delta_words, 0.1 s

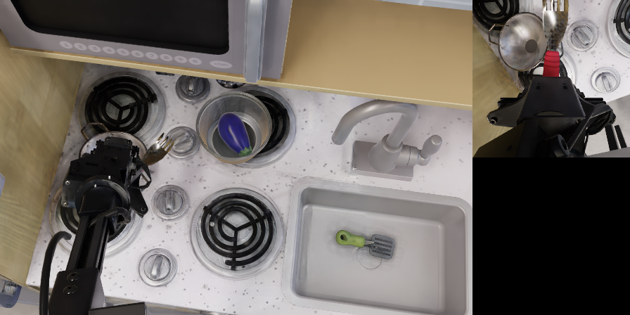R -154 706 236, -18 97 14, 74 22 -63, 22. Camera 821, 0 93 37, 100 0 0

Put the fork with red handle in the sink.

R right 22 down 1 near 5 tipnear 1 cw 4 close 22
